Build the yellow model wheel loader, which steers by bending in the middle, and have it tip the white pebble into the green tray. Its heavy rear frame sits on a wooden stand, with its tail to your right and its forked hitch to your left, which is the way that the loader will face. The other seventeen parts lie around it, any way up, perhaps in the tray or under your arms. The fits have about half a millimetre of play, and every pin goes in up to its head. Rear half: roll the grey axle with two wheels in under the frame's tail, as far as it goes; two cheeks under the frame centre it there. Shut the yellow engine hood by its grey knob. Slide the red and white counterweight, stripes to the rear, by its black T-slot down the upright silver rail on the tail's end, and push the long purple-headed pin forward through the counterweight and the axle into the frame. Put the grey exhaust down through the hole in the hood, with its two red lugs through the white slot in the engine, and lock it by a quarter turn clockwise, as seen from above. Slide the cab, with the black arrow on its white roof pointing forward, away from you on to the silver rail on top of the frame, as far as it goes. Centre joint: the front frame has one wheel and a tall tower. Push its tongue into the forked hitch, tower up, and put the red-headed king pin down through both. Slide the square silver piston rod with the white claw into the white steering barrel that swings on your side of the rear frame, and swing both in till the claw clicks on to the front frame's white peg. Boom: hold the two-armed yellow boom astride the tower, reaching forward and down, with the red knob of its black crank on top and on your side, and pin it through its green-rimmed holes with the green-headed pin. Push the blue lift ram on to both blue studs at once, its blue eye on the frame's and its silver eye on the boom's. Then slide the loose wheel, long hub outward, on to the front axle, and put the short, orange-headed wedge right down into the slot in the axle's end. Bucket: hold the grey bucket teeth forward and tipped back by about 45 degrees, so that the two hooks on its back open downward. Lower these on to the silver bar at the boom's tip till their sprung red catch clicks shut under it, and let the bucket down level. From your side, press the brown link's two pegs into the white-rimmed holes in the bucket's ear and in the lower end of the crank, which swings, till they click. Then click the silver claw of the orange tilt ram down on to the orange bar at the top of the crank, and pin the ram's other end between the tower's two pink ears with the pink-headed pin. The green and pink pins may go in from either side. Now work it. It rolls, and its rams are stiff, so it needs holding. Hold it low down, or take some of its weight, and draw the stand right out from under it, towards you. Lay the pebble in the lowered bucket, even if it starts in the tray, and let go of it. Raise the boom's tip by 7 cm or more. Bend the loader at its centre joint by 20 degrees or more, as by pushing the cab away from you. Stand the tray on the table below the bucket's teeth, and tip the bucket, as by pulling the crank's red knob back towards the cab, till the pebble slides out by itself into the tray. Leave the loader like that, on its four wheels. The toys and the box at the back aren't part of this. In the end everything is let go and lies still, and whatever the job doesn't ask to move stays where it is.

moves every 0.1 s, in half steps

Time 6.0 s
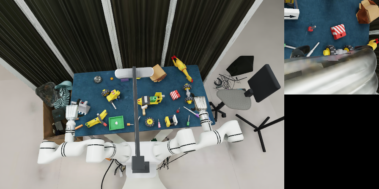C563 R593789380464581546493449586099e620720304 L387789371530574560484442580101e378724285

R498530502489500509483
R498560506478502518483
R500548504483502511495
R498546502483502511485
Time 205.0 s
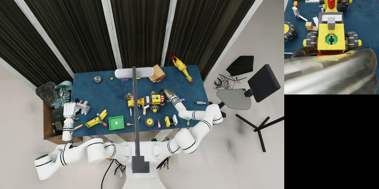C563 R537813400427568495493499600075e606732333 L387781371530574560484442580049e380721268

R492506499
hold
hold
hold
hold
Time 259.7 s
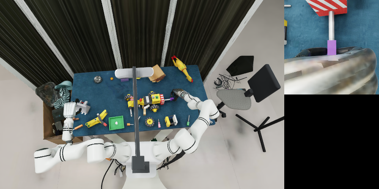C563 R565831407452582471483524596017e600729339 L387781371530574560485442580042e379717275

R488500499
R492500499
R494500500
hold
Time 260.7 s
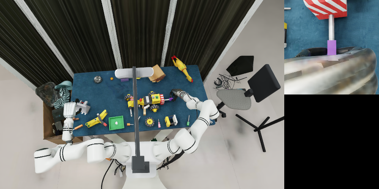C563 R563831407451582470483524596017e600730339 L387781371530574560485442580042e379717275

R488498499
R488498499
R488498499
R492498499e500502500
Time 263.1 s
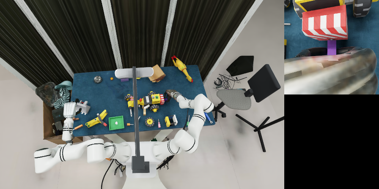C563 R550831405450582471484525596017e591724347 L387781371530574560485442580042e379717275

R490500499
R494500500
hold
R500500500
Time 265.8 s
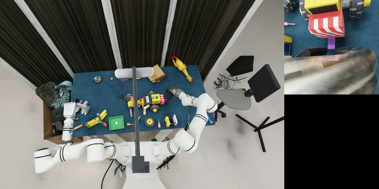C563 R555824407452583471484525596019e593718345 L387781371530574560485442580043e379717275

R561498493506506474507
R550494500506506480505
R550494500508506479507
R563498495508504473507
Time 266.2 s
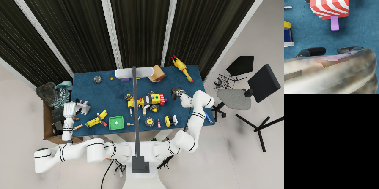C563 R566824405467591476491522597025e587712348 L387781371530574560485442580043e379717275

R550496498506506480505
R550494498508506481507
R561496495508504473506
R550500496506504478500
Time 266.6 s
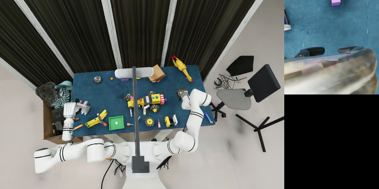C563 R578823404482597481498519598029e582710350 L387781371530574560485442580043e379717275

R548498496508506481507
R563498493508506473507
R549498494506504478505
R546498498508504481506
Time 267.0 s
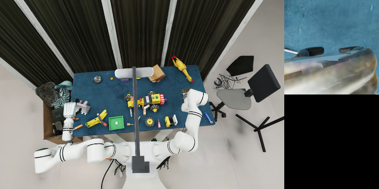C563 R589823403497599487504514599033e579711352 L387781371530574560485442580043e379717275

R563498495508504473506
R551498494506504478505
R548498496506506478505
R561498495508506473500
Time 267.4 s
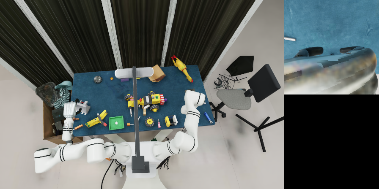C563 R600823402515598491509508599036e577716353 L387781371530574560485442580043e379717275

R549498494506504480500
R551498494506504480500
R556496497508504477500
R553500492506504478500
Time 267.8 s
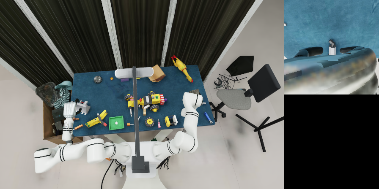C563 R611823401529595495512502599036e576722354 L387781371530574560485442580043e379717275

R528498496503502488500
R518508498503502492500
R520514498503502492500
R523518494500502494500
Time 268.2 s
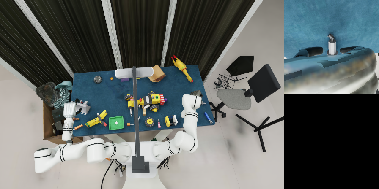C563 R615825400535594496514499599036e576727353 L387781371530574560485442580043e379717275

R520512498502500494500
R516508499
R512508499500500496500
R512508499500500494500
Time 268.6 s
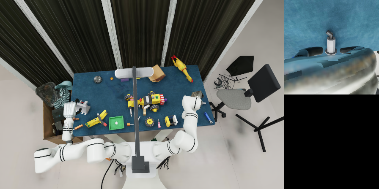C563 R619827400538593497514498599036e577731353 L387781371530574560485442580043e379717275

R510512497
R512508497500502496500
R508504499
R502502498
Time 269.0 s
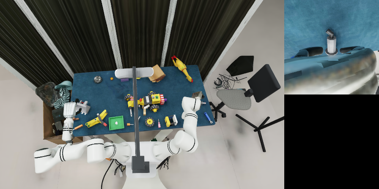C563 R620828400539592496515497599036e577733352 L387781371530574560485442580043e379717275

hold
hold
R504506500
R506510500
R506516497
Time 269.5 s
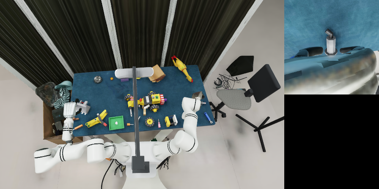C563 R621829400540592497515497599036e577734352 L387781371530574560485442580043e379717275

R504516498
R504514498
R504514498500498500500
R506516499
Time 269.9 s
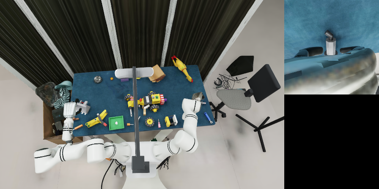C563 R622832400540592497514497599036e578737351 L387781371530574560485442580043e379717275

R506516499
R504514498
R504512498
R504512498
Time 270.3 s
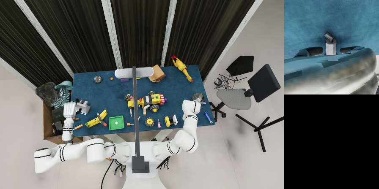C563 R623835400540592497514497599036e578740350 L387781371530574560485442580043e379717275

R504514498
R504514498
R502508498
hold
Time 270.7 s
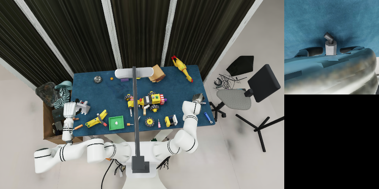C563 R624836400540592497514497599036e579742349 L387781371530574560485442580043e379717275

hold
hold
R500500500500498500460
R500500500500500500460
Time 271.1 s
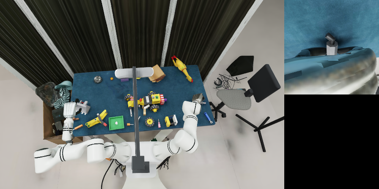C563 R624837400540592497514497599021e579742349 L387781371530574560485442580043e379717275

R500500498500500500485
R500500500500500500485
R500500502500500500484
R500500500
hold
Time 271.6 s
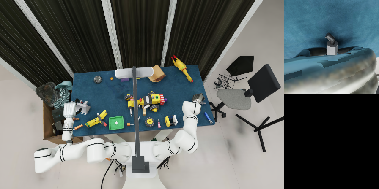C563 R624837400539592497514497599021e579740349 L387781371530574560485442580043e379717275

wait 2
R484470501501498508490
R466440501500498518490
R451436514504496526490
R439456513503494532490
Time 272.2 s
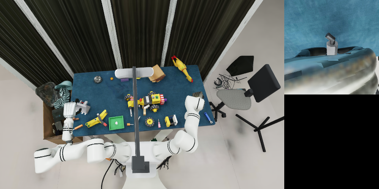C563 R616828399524597498513499599021e581728351 L387781371530574560485442580043e379717275

R460482503500494518490
R459480505500496518490
R442474503499496530490
R459476509500496520490
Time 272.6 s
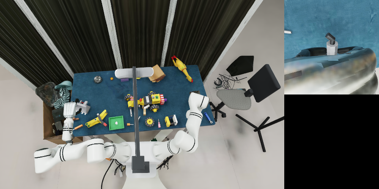C563 R607823400508600498510501599021e584719351 L387781371530574560485442580043e379717275

R461480505500494520490
R442476501499494530490
R463480505500496518490
R461482505500496520490
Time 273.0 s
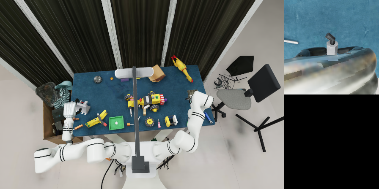C563 R598820400491600498507503600021e587713349 L387781371530574560485442580043e379717275

R442476501499496530490
R464480503500496518490
R462482501500496520490
R446476501499496530490
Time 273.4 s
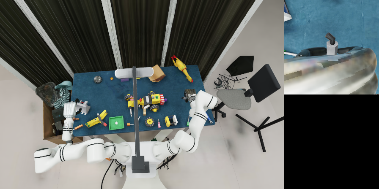C563 R587815400472596497504504600021e590708346 L387781371530574560485442580043e379717275

R461480505500494518490
R462482501500494518490
R446476499499496530490
R464480503500496520490
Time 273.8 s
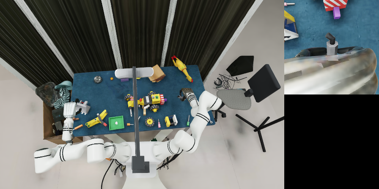C563 R578811400456590496500504600021e593705343 L387781371530574560485442580043e379717275

R464482501500496518490
R446476501499496530490
R462482503500496518490
R466482503501496516490
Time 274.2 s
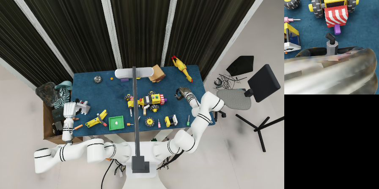C563 R569807400442581495498505600021e596705341 L387781371530574560485442580043e379717275

R446474501499496530490
R462482503502494520490
R464482503500494518490
R446474503499496530490
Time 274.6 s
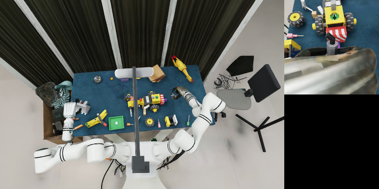C563 R560802401428569493494504600021e598706340 L387781371530574560485442580043e379717275

R460482501502496518490
R462484499502496518490
R444474503499496530490
R460482503500494520490
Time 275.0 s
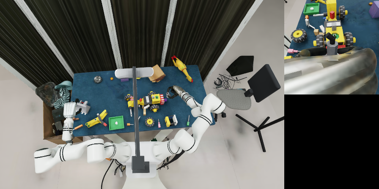C563 R550798401417555491491503600021e599709340 L387781371530574560485442580043e379717275

R462482503502496520490
R448476504502496528490
R458482500502496520490
R466484501503496516490
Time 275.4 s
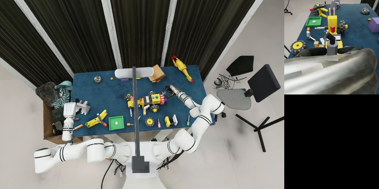C563 R542795401410542489488501599021e599713340 L387781371530574560485442580043e379717275

R464482503500498520490
R462482501500496518490
R474488502501498514490
R480498502501498510490
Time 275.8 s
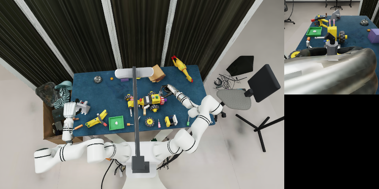C563 R536792401406531487487500599021e599717341 L387781371530574560485442580043e379717275

R484506501501498508490
R486508501501498508490
R486508501501500508490
R488508501501500506490
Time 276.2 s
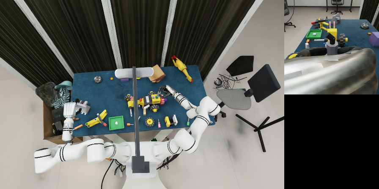C563 R533794401404526486486499599021e598722342 L387781371530574560485442580043e379717275

R488506503500500506490
R488504503501498506490
R492502501
hold
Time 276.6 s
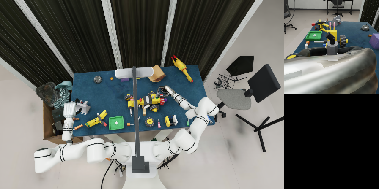C563 R531796401404523486485499599021e598725342 L387781371530574560485442580043e379717275

hold
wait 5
R500500500500508500490
R500502500500516502490
R500500502498518504490
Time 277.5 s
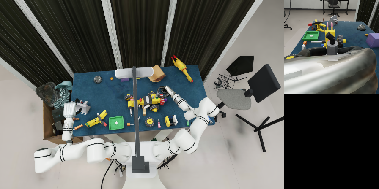C563 R531796401403523492492498600021e598726341 L387781371530574560485442580043e379717275

R500500502498518504490
R498500502500518502490
R500502502500518502490
R500500502500518504490
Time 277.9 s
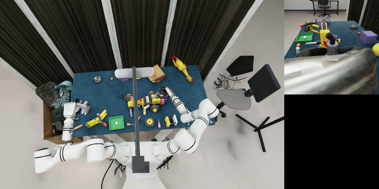C563 R531796402403522505504497600021e599729340 L387781371530574560485442580043e379717275

R500502502500516504490
R500506500498512504490
R500508500498510502490
R500510500
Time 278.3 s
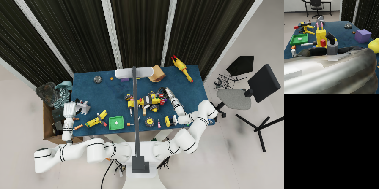C563 R530797402403521512512498599021e598732340 L387781371530574560485442580043e379717275

R498510500
R500506500
hold
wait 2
R502502500502504496490
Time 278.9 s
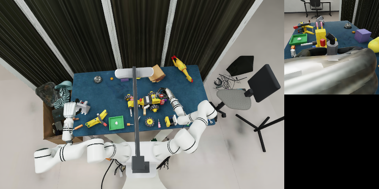C563 R530798402403521513513498599021e598734340 L387781371530574560485442580043e379717275

R502506498502508494490
R498506498500506498490
R498506500
R500506500
